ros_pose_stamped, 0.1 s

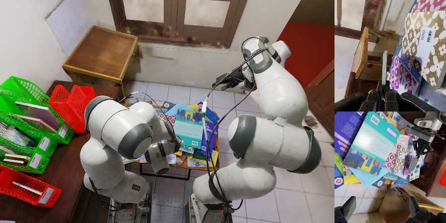R 494 -255 403, 3 62 -79, -30 76 58, 89. L 393 149 141, 89 33 -31, -21 -29 -93, 8. Camera -151 20 1129, 56 0 -83, 1 -100 1
right_pose: {position: {x: 0.4938, y: -0.2551, z: 0.4032}, orientation: {x: -0.138, y: 0.935, z: 0.321, w: 0.065}}
right_gripper: {position: 0.0887}
left_pose: {position: {x: 0.3931, y: 0.1485, z: 0.1406}, orientation: {x: -0.707, y: 0.393, z: -0.383, w: 0.446}}
left_gripper: {position: 0.0084}

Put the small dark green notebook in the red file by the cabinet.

right_pose: {position: {x: 0.4938, y: -0.2551, z: 0.4034}, orientation: {x: -0.138, y: 0.935, z: 0.322, w: 0.064}}
right_gripper: {position: 0.0892}
left_pose: {position: {x: 0.3920, y: 0.1487, z: 0.1446}, orientation: {x: -0.708, y: 0.401, z: -0.373, w: 0.446}}
left_gripper: {position: 0.0000}
